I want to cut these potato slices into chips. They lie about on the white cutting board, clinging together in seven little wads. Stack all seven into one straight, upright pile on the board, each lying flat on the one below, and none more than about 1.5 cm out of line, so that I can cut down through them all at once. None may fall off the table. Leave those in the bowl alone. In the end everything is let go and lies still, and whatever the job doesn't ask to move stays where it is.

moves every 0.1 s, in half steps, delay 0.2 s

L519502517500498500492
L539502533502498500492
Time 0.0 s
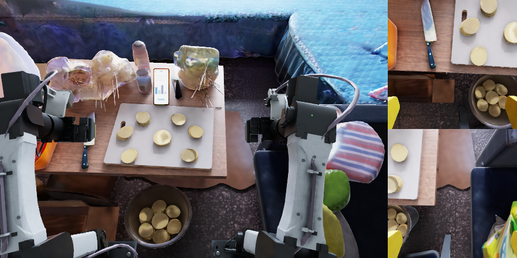C556 R561639342501589545600499500094 L421637342498588548600501502094

L563520557502492500500
L576534570500484498500
L580552572498476498500
L576564570496470498500
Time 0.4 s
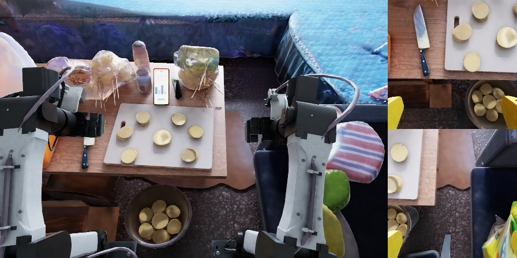C556 R561639342501589545600499500094 L429639348499587549600502499087

L571568569498468500500
L569570567498468500500
L569572567500470500500
L569572567502472500500
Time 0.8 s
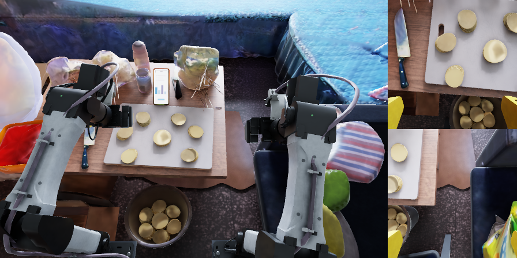C556 R561639342501589545600499500094 L444649361496588548600501506087

L572564571506472498500
L572558575508472497500
L572558577508474497500
L574556579510474497500
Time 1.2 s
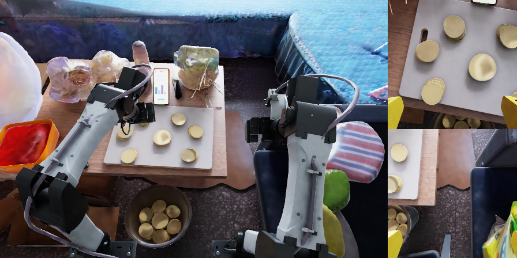C556 R561639342501589545600499500094 L459664374491588547599501517087

L574558577510476497500
L576562574508476497500
L576564574508476497500
L576566574510476497500
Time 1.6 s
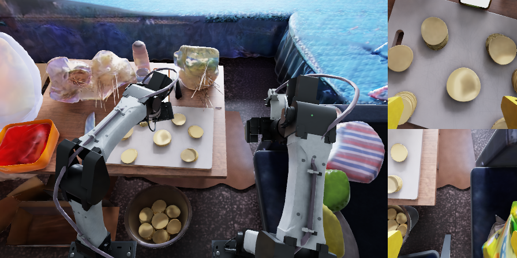C556 R561639342501589545600499500094 L470675384488588546597501524087

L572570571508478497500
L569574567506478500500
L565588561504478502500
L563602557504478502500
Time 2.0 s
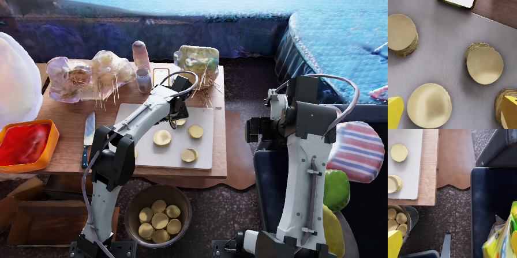C556 R561639342501589545600499500094 L484691396483588544594501534087

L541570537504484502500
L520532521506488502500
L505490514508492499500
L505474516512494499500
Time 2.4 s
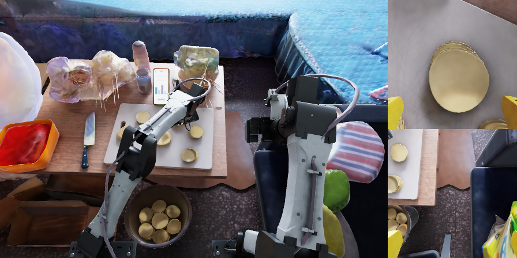C556 R561639342501589545600499500094 L491708401478589540591504540087

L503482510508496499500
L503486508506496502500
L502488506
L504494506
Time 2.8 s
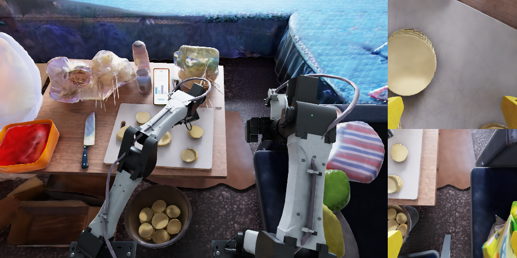C556 R561639342501589545600499500094 L491705403478588543591502542087

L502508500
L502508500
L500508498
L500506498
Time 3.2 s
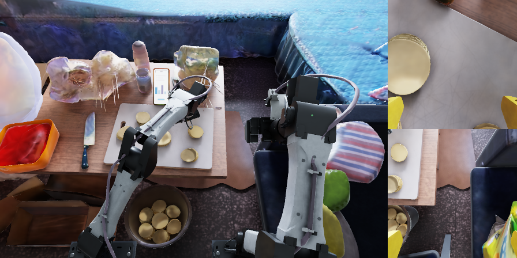C556 R561639342501589545600499500094 L492704403478587544590501543087

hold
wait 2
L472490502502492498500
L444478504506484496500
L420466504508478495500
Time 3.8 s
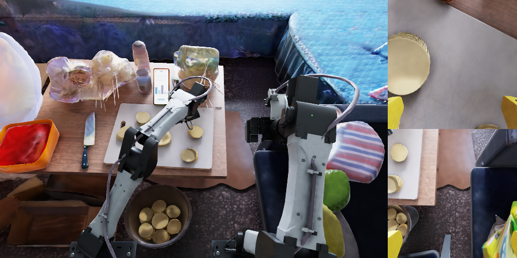C556 R561639342501589545600499500094 L492704403478587544590501543087

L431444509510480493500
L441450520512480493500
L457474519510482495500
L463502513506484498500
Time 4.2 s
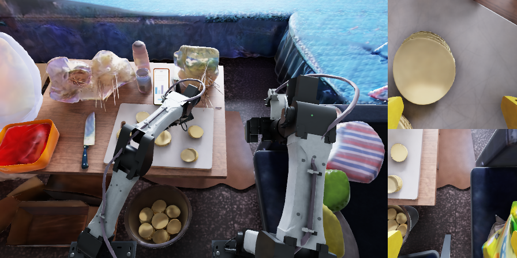C556 R561639342501589545600499500094 L483706403474587542586502551087

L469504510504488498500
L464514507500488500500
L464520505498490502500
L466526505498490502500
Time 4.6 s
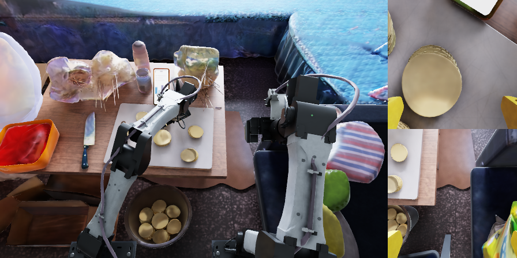C556 R561639342501589545600499500094 L481706405473586543584499555087

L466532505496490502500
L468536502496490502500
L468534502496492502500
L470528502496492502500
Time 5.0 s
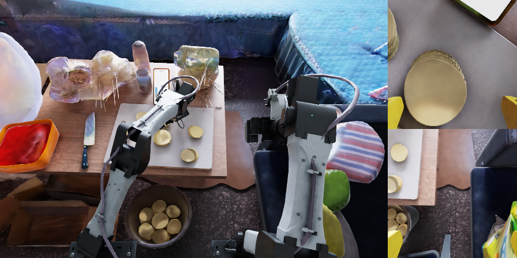C556 R561639342501589545600499500094 L480708406472586542582499557087

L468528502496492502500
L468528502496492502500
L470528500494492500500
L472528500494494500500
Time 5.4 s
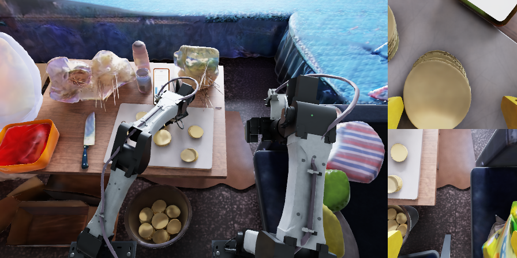C556 R561639342501589545600499500094 L479709406471586542581499559087

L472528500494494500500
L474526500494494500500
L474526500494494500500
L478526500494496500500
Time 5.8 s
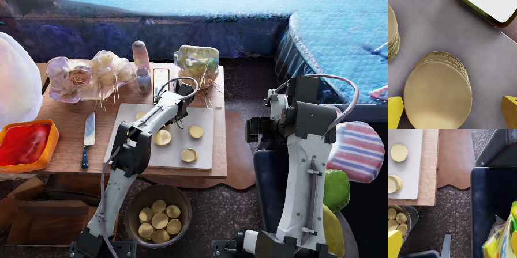C556 R561639342501589545600499500094 L478709406470586542581499559087

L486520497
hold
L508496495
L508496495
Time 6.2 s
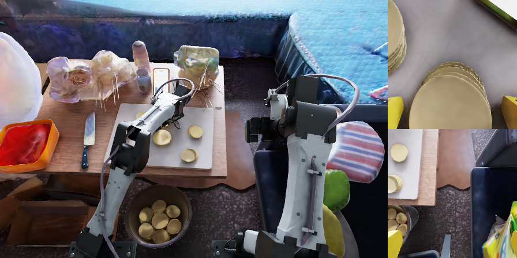C556 R561639342501589545600499500094 L474713407468587539579501562087

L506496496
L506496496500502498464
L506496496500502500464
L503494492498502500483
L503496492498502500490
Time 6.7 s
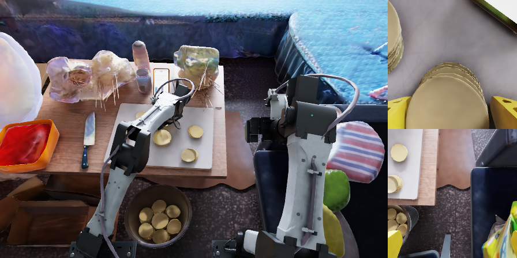C556 R561639342501589545600499500094 L475713407469586540579500562061

L503496492498502500491
L503494492498502500491
L507452485500504500490
L513408481504504498490
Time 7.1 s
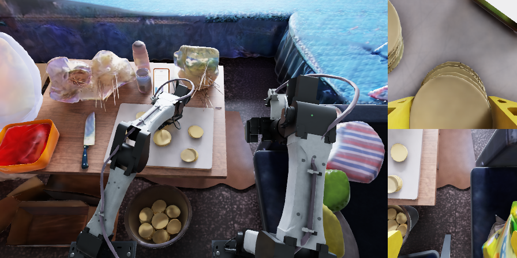C556 R561639342501589545600499500094 L475713407469586540579500562061

L515398457508508495490
L522392442517512493490
L526398424519518493490
L528408414518520495490
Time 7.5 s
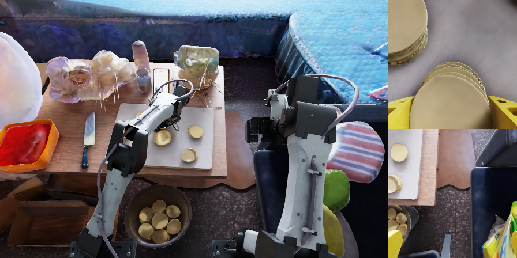C556 R561639342501589545600499500094 L473709398469588535580504560060

L519448408510518499490
L515482405504518502490
L512486443506512500490
L513474481508508499490
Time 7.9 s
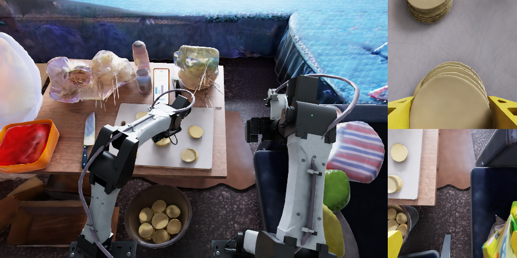C556 R561639342501589545600499500094 L475704382473588539584503553060

L515458515514504495490
L516452521516502495490
L516452521516502495490
L514452521516502495490
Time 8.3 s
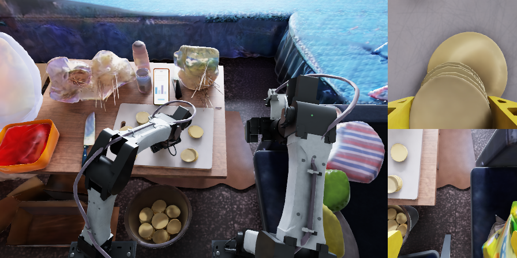C556 R561639342501589545600499500094 L475708375472589537586506550060

L513456519514502497490
L509470513510502499490
L507482512506502500490
L503488510
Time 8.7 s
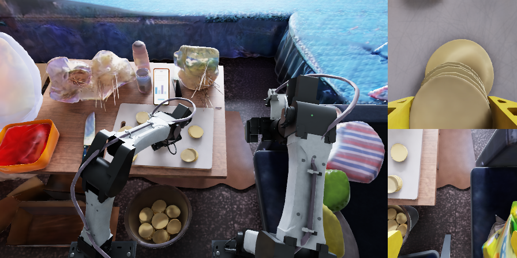C556 R561639342501589545600499500094 L476704376474588541587502550060

L503490510
L500492506
L500496504
hold
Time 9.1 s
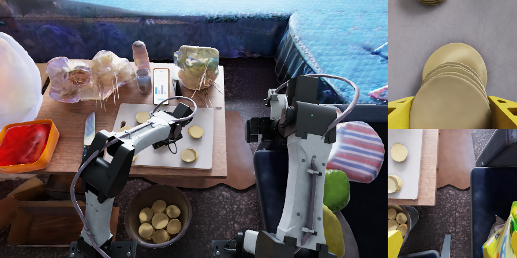C556 R561639342501589545600499500094 L477702377475587542587501549060

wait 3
L495512510
L493520517
L491530517
L487538513
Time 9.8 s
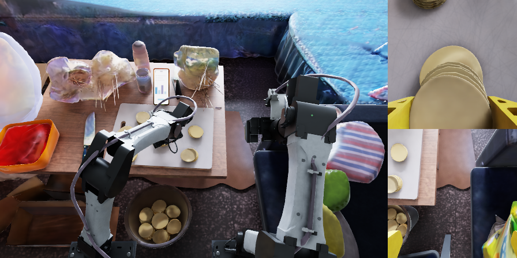C556 R561639342501589545600499500094 L477701378476586544587500549060

L483544511494498504490
L483550507490498505490
L482556505488498507490
L482558505488498507490
